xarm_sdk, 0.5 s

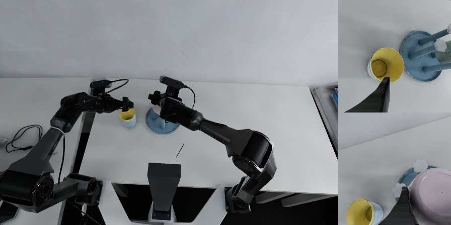R 336 8 235, 69 12 -71, -12 -96 -27, 60. L 297 188 227, 49 -39 -78, -12 -92 38, 95. Camera -142 -15 900, 53 1 -85, 5 -100 2
right.set_servo_cartesian([336.3, 8.1, 235.1, -159.2, -40.1, -20.8])
right.set_gripper_position(496)
left.set_servo_cartesian([296.7, 187.7, 226.7, 154.1, -29.5, 6.3])
left.set_gripper_position(788)

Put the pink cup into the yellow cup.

right.set_servo_cartesian([360.6, 5.4, 254.6, -140.0, -22.6, -35.8])
right.set_gripper_position(456)
left.set_servo_cartesian([318.9, 169.8, 248.7, 134.9, -16.8, 23.3])
left.set_gripper_position(786)
